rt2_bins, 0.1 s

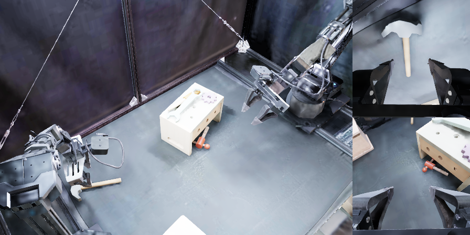R 29 -163 160, 17 72 -68, 90 -39 -19, 63. L 228 324 58, -11 -25 -96, 89 -45 1, 61. Camera -357 451 906, 52 -43 -74, -63 -77 0

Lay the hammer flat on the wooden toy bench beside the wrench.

0 128 128 128 128 128 128 0 128 128 128 128 128 128 0
